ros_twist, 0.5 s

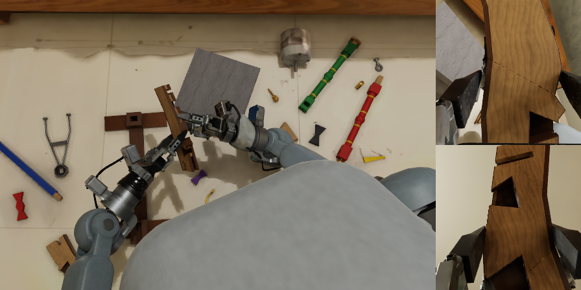R 377 -2 294, 48 77 41, 17 38 -91, 63. L 344 7 285, 49 -85 -18, -32 -37 87, 73. Camera 93 13 1203, 20 -9 -98, -41 -91 0

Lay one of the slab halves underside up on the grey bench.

right_twist: {linear: {x: 0.001, y: -0.001, z: -0.002}, angular: {x: -0.01, y: 0.01, z: 0.00}}
right_gripper: {position: 0.022}
left_twist: {linear: {x: -0.001, y: -0.002, z: 0.003}, angular: {x: 0.00, y: 0.00, z: -0.01}}
left_gripper: {position: 0.027}
